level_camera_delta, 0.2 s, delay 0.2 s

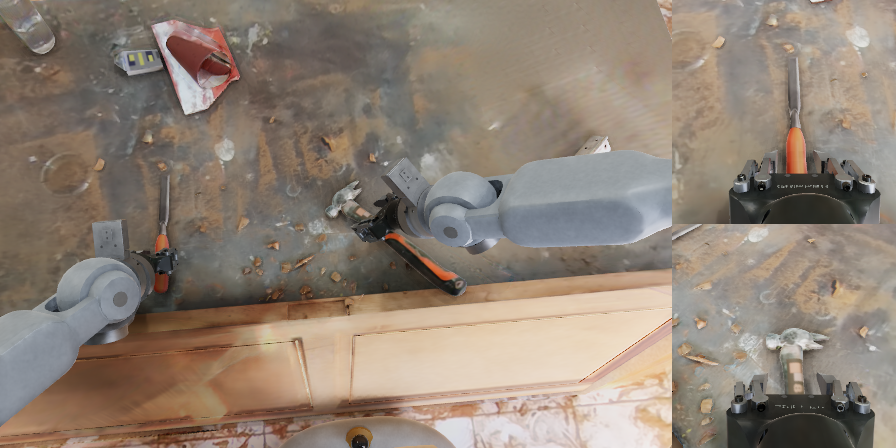R 51 936 389, -38 86 34, 67 0 74, 59. L -312 954 327, -4 86 50, 100 0 9, 43. Camera 973, 0 93 37, 100 0 0

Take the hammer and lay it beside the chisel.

R492520511501501500458 L500500500500500500501
